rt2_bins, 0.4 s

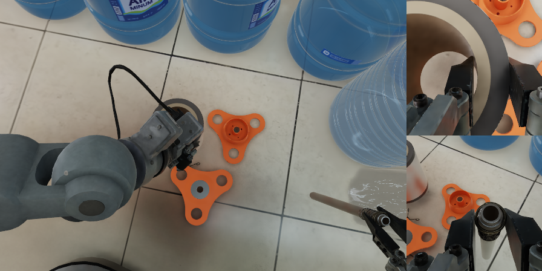R 355 -212 380, 55 55 -63, 71 -71 0, 22. L 382 85 181, 44 -22 -87, -42 -91 1, 22. Camera 290 28 772, 18 7 -98, 41 -91 1

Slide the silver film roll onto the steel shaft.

0 128 128 128 128 128 128 255 147 96 129 128 128 128 255
